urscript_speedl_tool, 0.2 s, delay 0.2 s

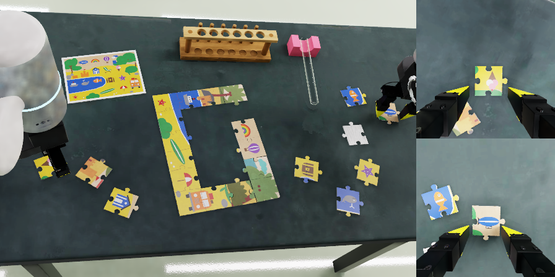R 600 830 583, 0 100 0, 100 0 -4, 57. L -199 826 396, 0 100 0, -47 0 88, 64. Camera 850, 13 86 49, 99 -15 0

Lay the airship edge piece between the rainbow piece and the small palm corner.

speedl(in_tool([-0.001, 0.000, 0.006, 0.00, 0.00, 0.00]), a=5) # right
rq_move(83) # right
speedl(in_tool([0.000, 0.000, 0.000, 0.00, 0.00, 0.00]), a=5) # left
rq_move(61) # left
